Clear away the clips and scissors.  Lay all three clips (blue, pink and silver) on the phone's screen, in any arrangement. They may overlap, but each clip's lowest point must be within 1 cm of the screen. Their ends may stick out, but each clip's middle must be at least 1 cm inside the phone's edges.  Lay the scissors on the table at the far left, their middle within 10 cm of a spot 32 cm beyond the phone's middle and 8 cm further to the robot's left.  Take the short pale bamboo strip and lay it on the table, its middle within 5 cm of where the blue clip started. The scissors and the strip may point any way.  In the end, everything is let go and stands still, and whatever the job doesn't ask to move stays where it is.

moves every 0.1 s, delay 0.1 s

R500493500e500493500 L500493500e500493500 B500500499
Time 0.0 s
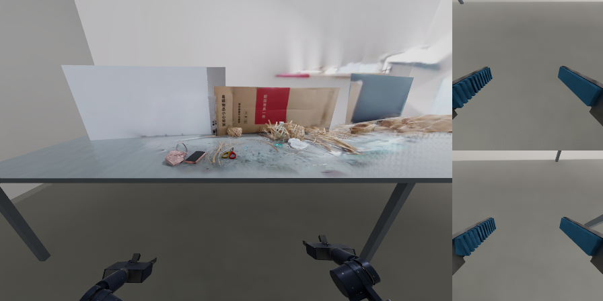C522 R610682377504567575600499496092e611641251 L397696364501567575600500499092e391645237 E500523

R503486501e500486501 L499484502e500486501
R502482501e500482501 L499480502e500482501
R501482501e500482501 L499481501e500482501
R502481501e500482501 L500481501e500482500
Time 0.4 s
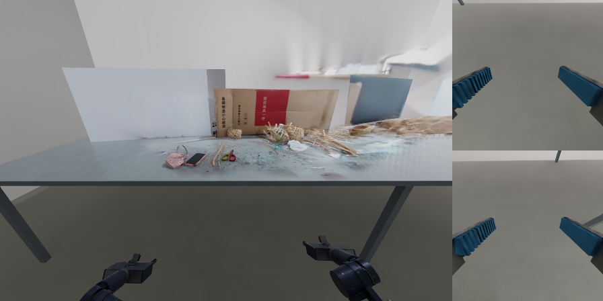C522 R608680374505567574600499494092e608640247 L395694364502567575600500498092e387643237 E500523

R502481501e500482501 L500481501e500482500
R502482501e501482501 L500482500e500482500
R501482501e501482501 L500482500e500483500
R501482501e500482501 L500482500e500483500
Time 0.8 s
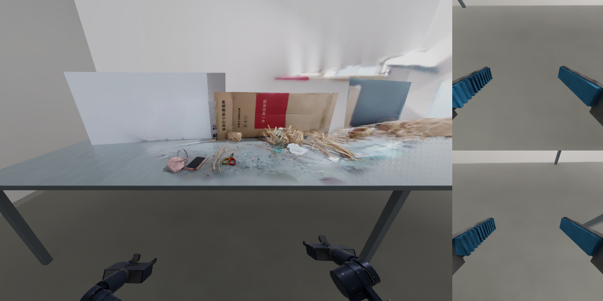C522 R611680378504567574600499496092e613640251 L398694366501567575600500499092e392643238 E500523

R502482501e500482500 L500482500e500482500
R502481501e500482501 L500482500e500482500
R502481501e500482501 L500482500e500482500
R502482501e500482500 L500482500e500482500
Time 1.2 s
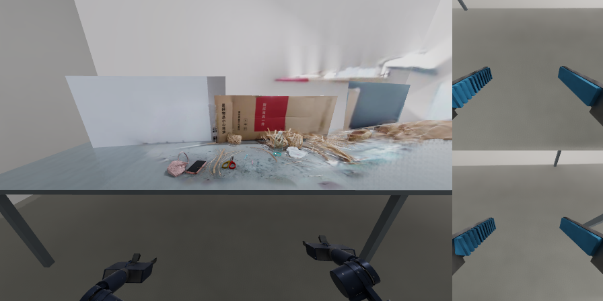C522 R610678374505567574600499494092e610638248 L397691365502566575600500498092e389641237 E500523

R501482501e500482501 L500482501e501482501
R501483501e500484501 L500483501e501484501
R502490501e500491500 L500490500e500491500
R502496501e500497500 L500497500e500497500
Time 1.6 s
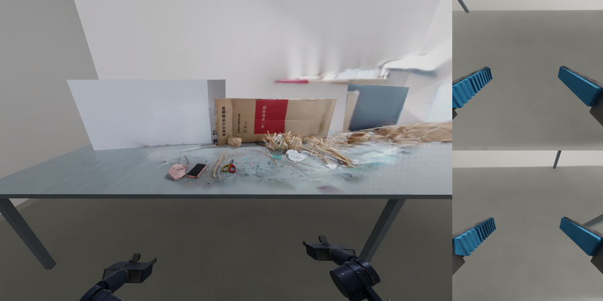C523 R610684376504567574600499495092e611644250 L397697366501566575600500498092e390647238 E500523

Re501499500 Le500499500
Re501499500 Le500499500
Re500499500 Le500499500
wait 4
R502500500e501500499
R508500500501501500500e506499498
R515499500502502500500e512499496
R523499499503503500500e518498494
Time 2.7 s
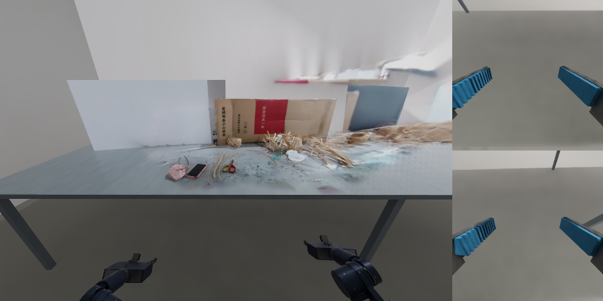C523 R614683377506565576600500493092e614644249 L397698366501566575600500498092e390647238 E500523

R530498499504504500500e524496491
R536497498504504500500e530494490
R541496496505504500500e535491487
R545495494505504501500e539488485
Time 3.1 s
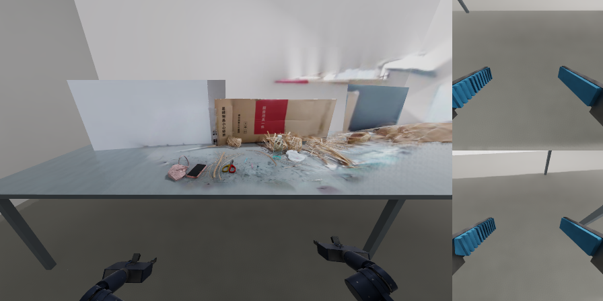C523 R630682375510559580599502486092e628640243 L397698366501566575600500498092e390647238 E500523

R547493491505503501500e542484483
R548491489505503501500e544480481
R548491487505502501500e546474480
R547490484504501502500e547468479
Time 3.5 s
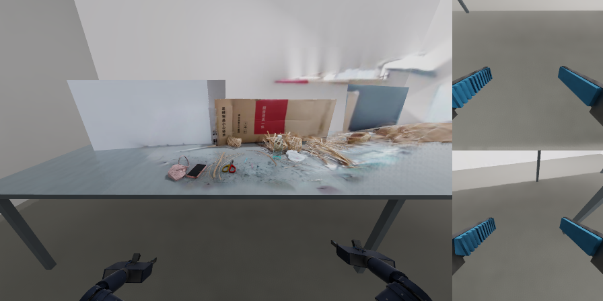C523 R650678370512553584598507482092e646630235 L397698366501566575600500498092e390647238 E500523

R546488480502500503500e546462479
R543487477501499504500e545457479
R541487473500498505500e542450480
R538487470497497506500e539444481
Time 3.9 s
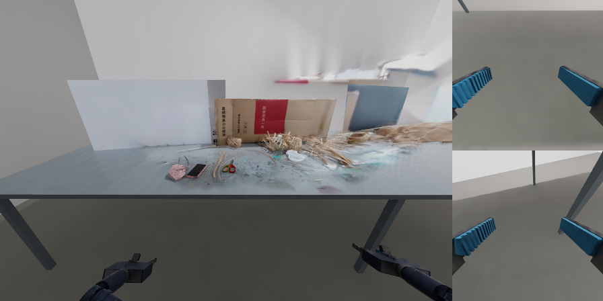C523 R667673360506553585597515483092e663611227 L397698366501566575600500498092e390647238 E500523

R535486467495497507500e535439485
R534485463493499508500e530434487
R531484460491499508500e523431491
R528482458489499508500e517428495
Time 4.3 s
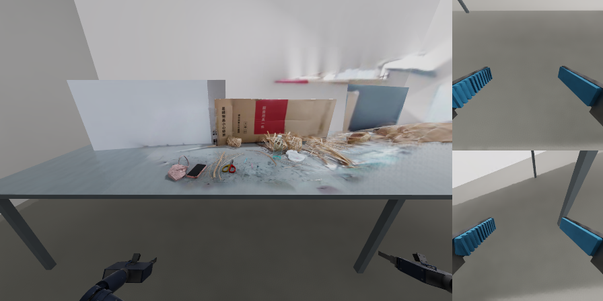C523 R678667346498560580595526483092e674588223 L397698366501566575600500498092e390647238 E500523

R526480457486501508500e511426500
R525477455485503509500e504426504
R523475454484503508500e497428508
R520470456482506508500e490430512
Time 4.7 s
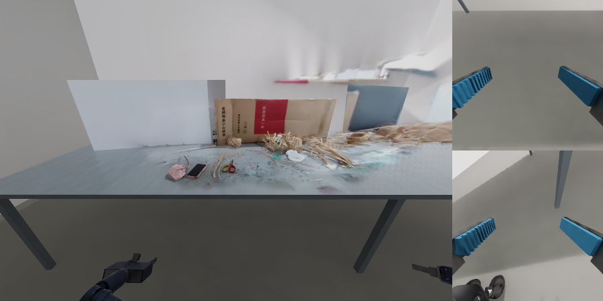C523 R687658327490575566589536473092e676558224 L397698366501566575600500498092e390647238 E500523

R517468456481507506500e484432516
R514466458481509505500e478436519
R512462461482511505500e474441521
R509460464482512504500e470446523
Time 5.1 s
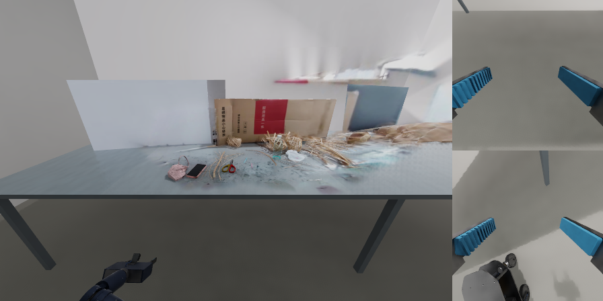C523 R693642307489590542578533447092e667529233 L397698366501566575600500498092e390647238 E500523

R505459468483513502500e467452524
R502458471484513501500e464457524
R499459475485513500500e464464524
R496461480486513499500e464470523
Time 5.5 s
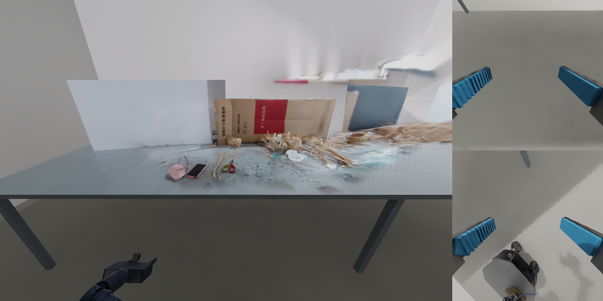C523 R694627297493597524566522428092e655514242 L397698366501566575600500498092e390647238 E500523

R494463483488513499500e465475522
R493465486489512498500e466479520
R491469489491510498500e469484518
R491473491492509498500e472487516
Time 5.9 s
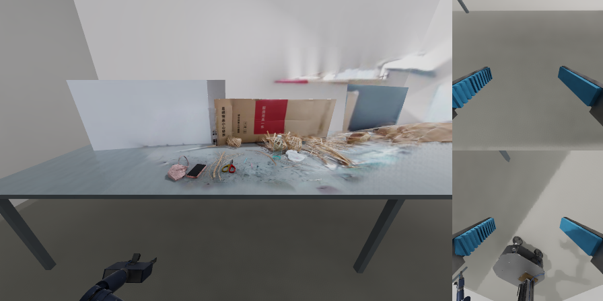C523 R690611290498600507550507414092e640504251 L397698366501566575600500498092e390647238 E500523

R492477494493509498500e477491513
R493483496495506498500e482493510
R495488497497504499500e486495507
R497493498498503499500e492498504
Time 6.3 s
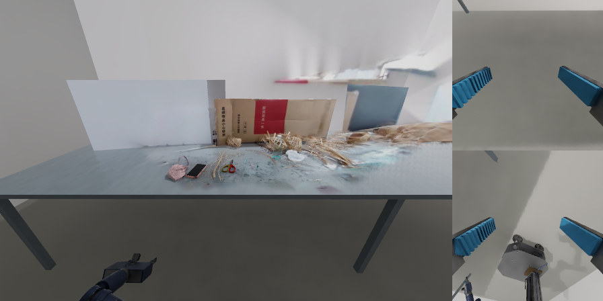C523 R688605289500600501543501410092e633501255 L397698366501566575600500498092e390647238 E500523

R499497499e497499501
hold
hold
hold
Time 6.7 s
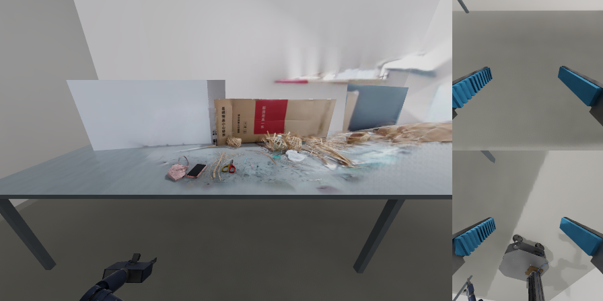C523 R687604289501600500542500409092e632500257 L397698366501566575600500498092e390647238 E500523

hold
B505500504
B510500509
B515501513
B518501515
B520501516
B520502517
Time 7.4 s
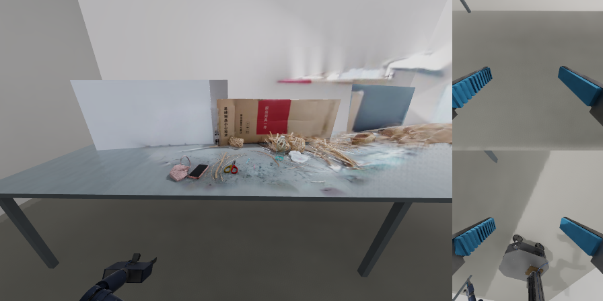C523 R689599292501600500542500409092e633496258 L397693367501566575600500499092e391643239 E500523

B520502517
B520502517
B520502517
B520502517
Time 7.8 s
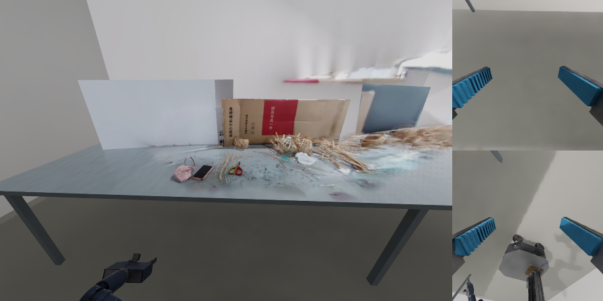C523 R688601290501600500542500409092e632498258 L397695368501566575600500498092e390645240 E500523

B520502517
B520502517
B520502517
B520502517
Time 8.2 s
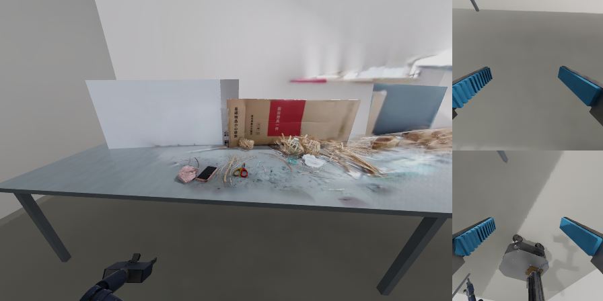C522 R686601290501600500542500409092e630497257 L395694367501566575600500498092e388644239 E500523

B521502517
B521503517
B521503517
B520503517
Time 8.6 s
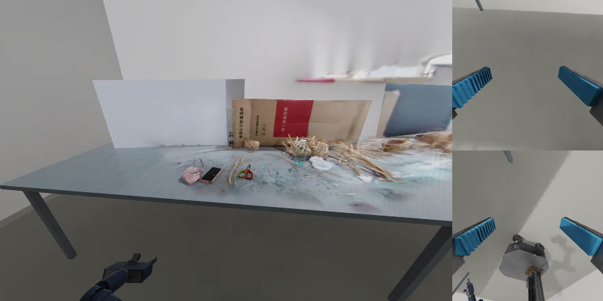C522 R686601290501600500541500409092e630497257 L396694369502566575600500498092e388644241 E500523

B520502518
B520502518
B520502518
B520502517
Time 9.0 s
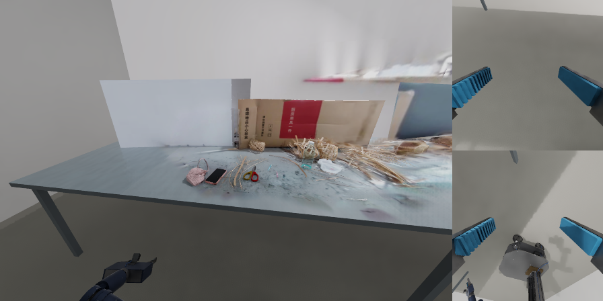C522 R688602292501600500542500409092e632498258 L397696367501566575600500499092e391646239 E500523

B520502517
B520502517
B520502517
B520502517
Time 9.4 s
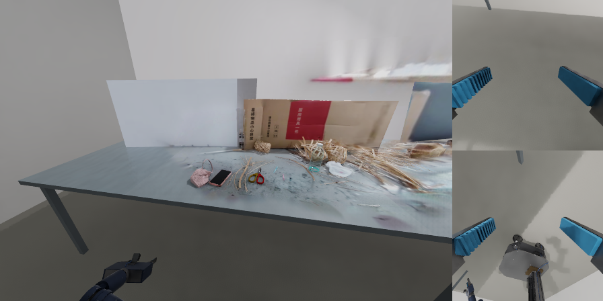C523 R686603291501600500542500409092e631499257 L395696366501566575600500499092e389646239 E500523

B521502518
B521502518
B521502517
B520502517
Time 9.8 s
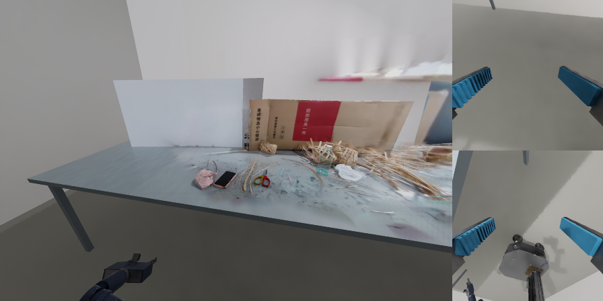C523 R688605287501600500542500409092e632501254 L397698364501566575600500498092e390648236 E500523

B520502517
B520502517
B520502517
B520502518
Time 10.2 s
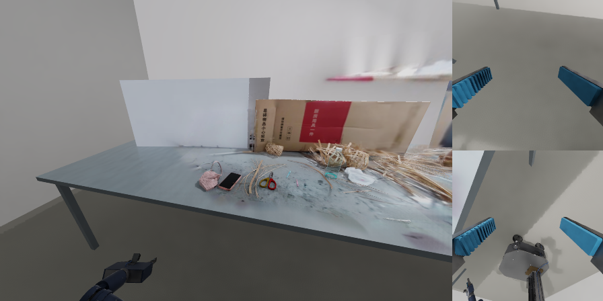C522 R685602291501600500542500409092e629498258 L394695366501566575600500499092e387645239 E500523

B520502517
B520502517
B521502517
B521502517
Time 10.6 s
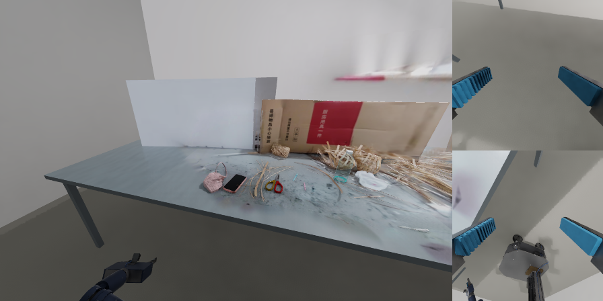C523 R687603288501600500541500409092e632500255 L397697366501566575600500498092e390647238 E500523

B521502518
B521502518
B520502517
B520502517
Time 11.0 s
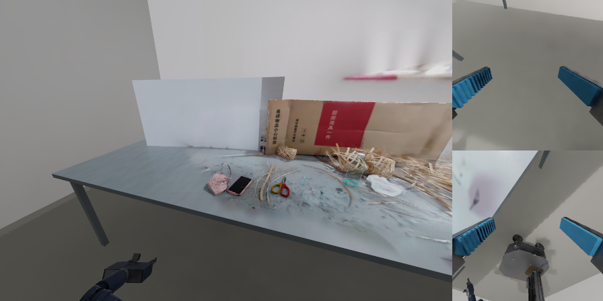C522 R686601287501600500542500409092e630497254 L395694363501566575600500499092e388644236 E500523

B520502517
B520502517
B520502518
B521502517
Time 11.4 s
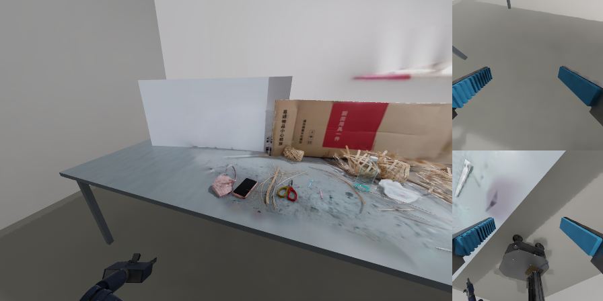C524 R687607289501600500542500409092e631503256 L396700366501566575600500499092e389650238 E500523

B521502517
B521502517
B521502517
B520502517
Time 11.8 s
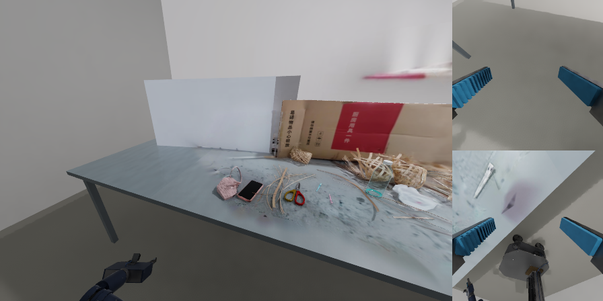C522 R685600288501600500542500409092e630496255 L394694365501566575600500499092e388643237 E500523

B520502518
B520502518
B520502517
B520502517
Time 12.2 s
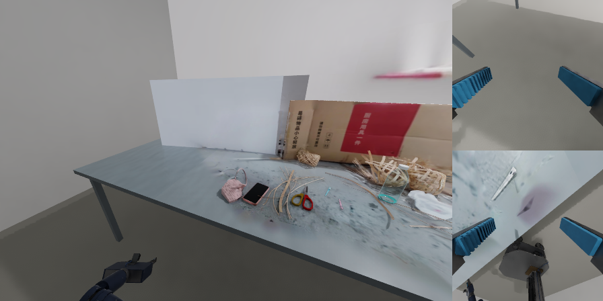C522 R689603289501600500542500409092e633499256 L398696366501566575600500499092e392646238 E500523

B520502517
B521502517
B521502517
B521502517
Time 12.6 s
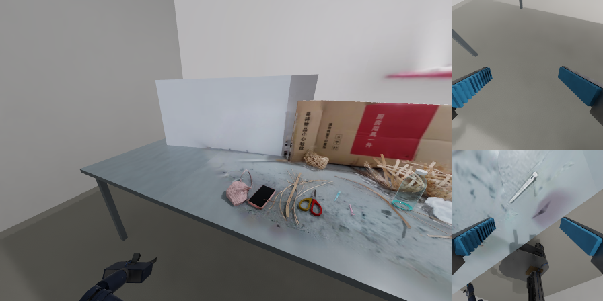C522 R688598289501600500542500409092e632495256 L397692366501566575600500498092e390642239 E500523

B521501517
B520501518
B520501517
B520502518
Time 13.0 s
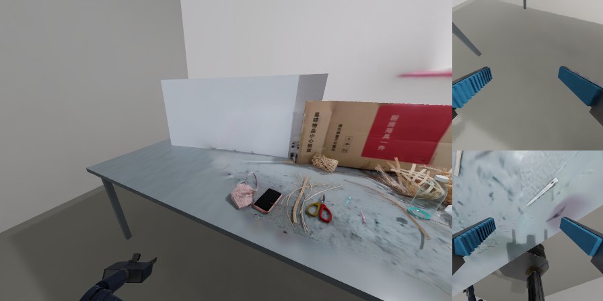C522 R686602292501600500542500409092e630499258 L395696367500566575600500499092e389646239 E500523

B520502517
B520502517
B521502518
B521502518
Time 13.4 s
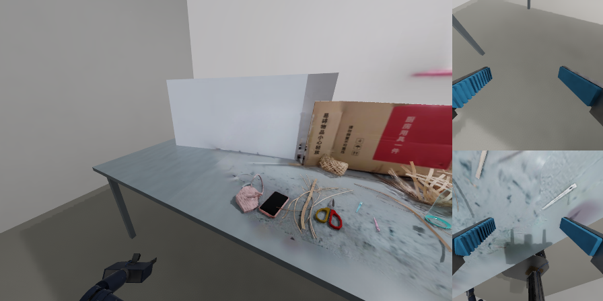C522 R687603291501600500542500409092e631499258 L396696368501566575600500499092e389646240 E500523

B521502517
B521502517
B520502517
B520501517
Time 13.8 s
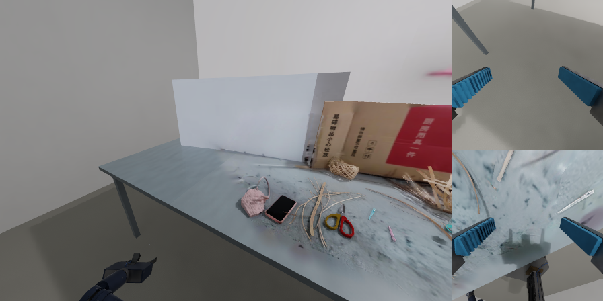C522 R689599291501600500542500409092e634496258 L399693368501566575600500499092e392643240 E500523

B520501517
B520501517
B521502517
B521502517
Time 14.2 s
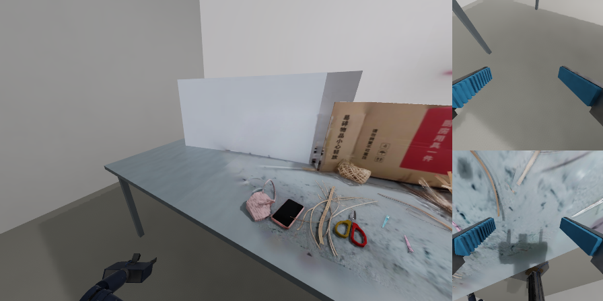C522 R687602293501600500543500410092e632498260 L396696367500566575600500500092e390646239 E500523

B521502518
B521502518
B520501518
B520501517
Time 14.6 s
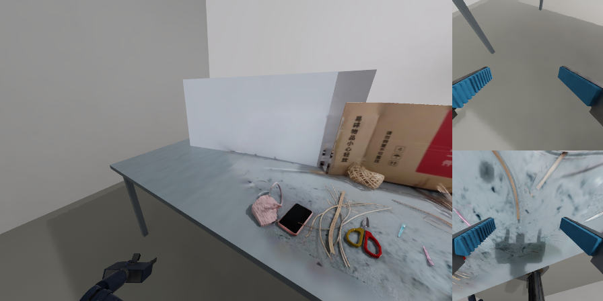C522 R685603292501600500542500409092e630499259 L394696367501566575600500499092e388646240 E500523

B520501517
B520502517
B521502517
B521502517
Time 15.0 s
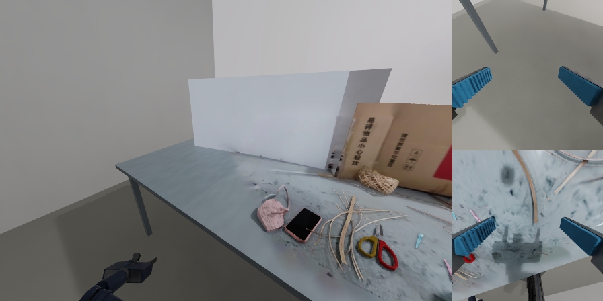C523 R685604291501600500542500409092e629500258 L394697368501566575600500498092e387647240 E500523

B521502517
B521501517
B520501517
B520501517
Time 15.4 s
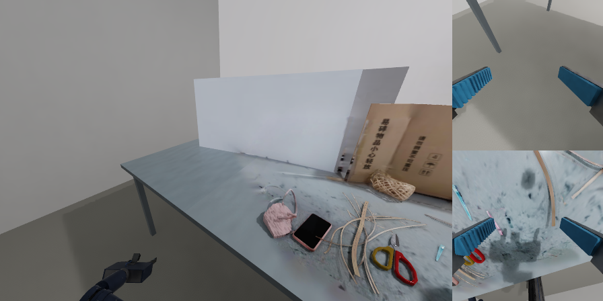C523 R686603294501600500542500409092e630499261 L395696371501566575600500499092e388646243 E500523

B520501517
B520502518
B521502517
B521502517
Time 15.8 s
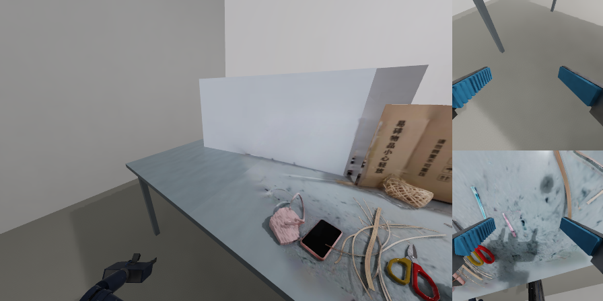C523 R684605293501600500541500409092e628502260 L393699371501566575600500498092e386649243 E500523

B521502517
B521501518
B520501518
B520501518
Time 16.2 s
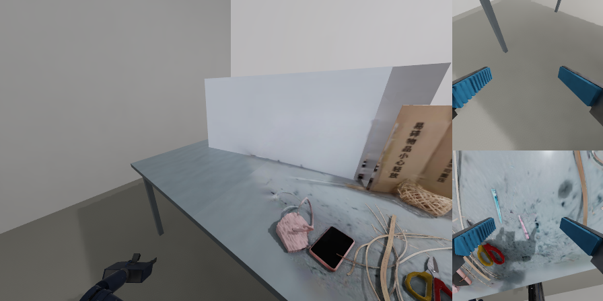C522 R687602289501600500541500409092e630499257 L396696369502566575600500498092e389646241 E500523

B520501517
B520501517
B521501517
B516501513
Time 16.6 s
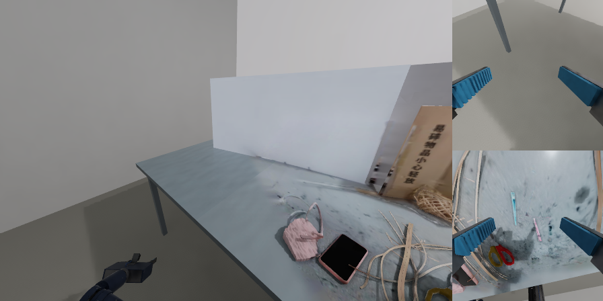C522 R686601291501600500542500409092e631498256 L395695365500566575600500499092e389645237 E500523

B511501508
B506501505
hold
hold
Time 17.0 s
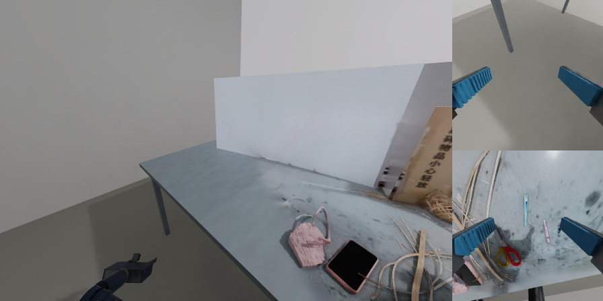C523 R689603291501600500542500409092e633500258 L398697367501566575600500499092e391647240 E498525

hold
hold
E225577
E225577
E267534
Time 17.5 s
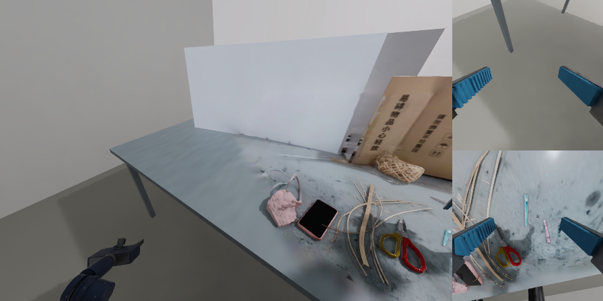C531 R676600314501600500554500416092e625496274 L377693349490566574599500513092e389643221 E480533

E338504
E409501
E474501
hold
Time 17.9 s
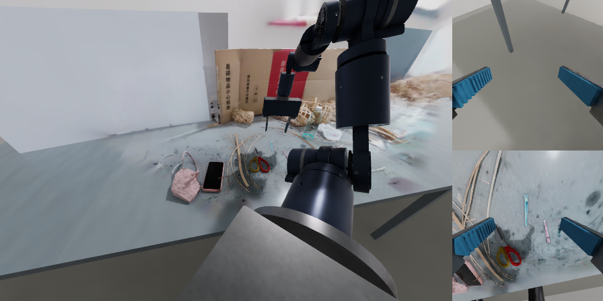C538 R560596419500600500598500481092e554492355 L328689228440566544560500580092e428639148 E445538

hold
R499506499500500500479
R498512499500500501479
R498526498500501501471
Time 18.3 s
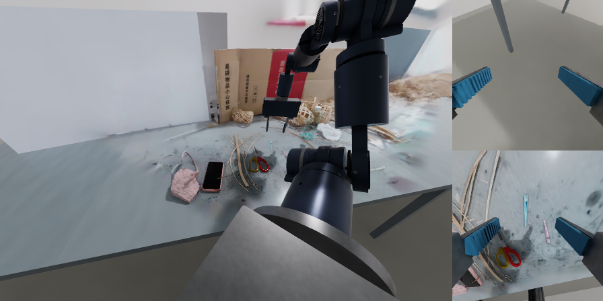C538 R559598419500600501598500481073e554493356 L328689227440566544559500581092e428639148 E445538

R497539496500501500476
R497539497499501500470
R498534498499501500475
R500523499500501500491
